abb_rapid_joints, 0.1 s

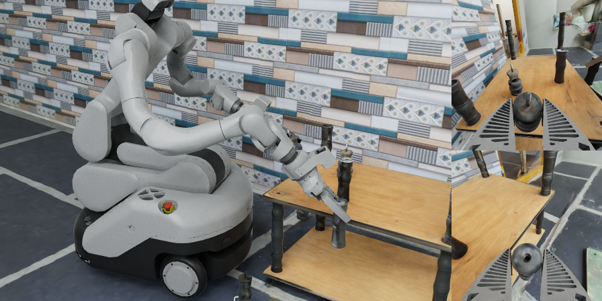R joints -21 -29 -19 -92 41 -66 -3, 704 -182 412, 65 24 -72, 31 -95 -4, 63. L joints 85 41 8 -151 -39 38 39, 462 176 482, 90 -7 -43, -13 -99 -11, 57. Base. Camera 872 -1616 1118, -33 88 -34, 93 36 0
T_ROB_R: MoveAbsJ [-21.2,-28.8,-19.2,-92.1,41.1,-66.2,-3.4], vmax, fine, tool0;
T_ROB_R: g_MoveTo 62.8;
T_ROB_L: MoveAbsJ [84.7,40.9,8.1,-151.3,-38.6,38.0,38.7], vmax, fine, tool0;
T_ROB_L: g_MoveTo 56.8;
Set_base [0.0,0.0,0.0];

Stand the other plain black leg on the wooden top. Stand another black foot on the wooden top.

T_ROB_R: MoveAbsJ [-19.9,-29.2,-19.6,-92.1,41.3,-67.1,-2.7], vmax, fine, tool0;
T_ROB_R: g_MoveTo 22.0;
T_ROB_L: MoveAbsJ [77.8,38.6,9.2,-150.2,-43.1,44.2,39.9], vmax, fine, tool0;
T_ROB_L: g_MoveTo 16.9;
Set_base [-0.2,0.0,0.0];
